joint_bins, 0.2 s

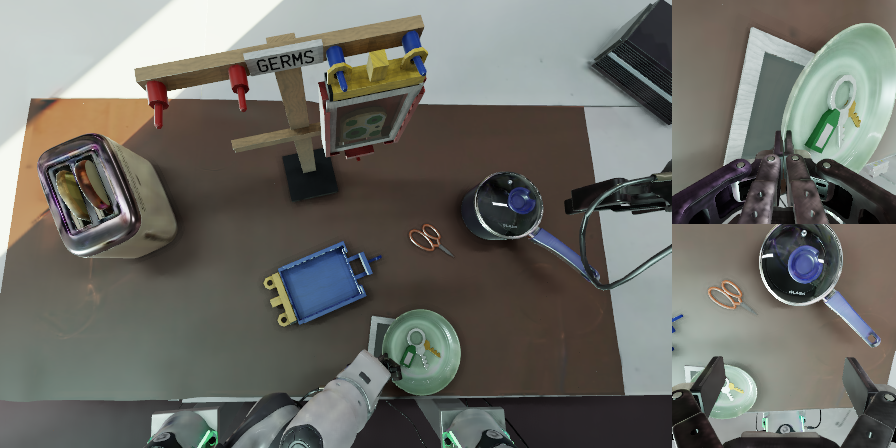R joints 2 -1 1 -88 -3 89 4, 555 -386 369, 1 -5 -100, -1 -100 5, 88. L joints -41 7 -31 -140 -40 176 -38, 250 -127 46, 8 -49 -87, 13 -86 50, 4. Camera 470 4 763, 15 -2 -99, 0 -100 2

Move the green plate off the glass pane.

128 128 128 128 128 128 128 255 128 128 128 128 129 128 127 1
